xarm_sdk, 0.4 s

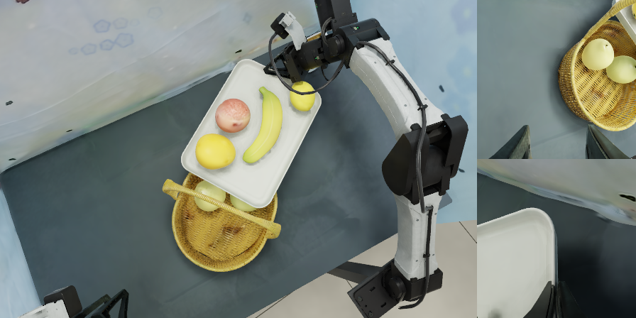R 564 -253 139, 47 63 -62, 42 -77 -48, 4. L 313 260 223, 48 -50 -72, -25 -86 44, 40. Camera 275 23 841, 20 -13 -97, -55 -84 0
right.set_servo_cartesian([563.9, -253.1, 138.7, -142.4, -38.6, 2.6])
right.set_gripper_position(34)
left.set_servo_cartesian([312.6, 259.8, 223.0, 148.7, -32.4, 2.0])
left.set_gripper_position(344)

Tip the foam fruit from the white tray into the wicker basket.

right.set_servo_cartesian([564.3, -248.5, 150.8, -140.0, -39.8, 1.6])
right.set_gripper_position(0)
left.set_servo_cartesian([312.6, 259.8, 223.0, 148.7, -32.5, 2.0])
left.set_gripper_position(345)
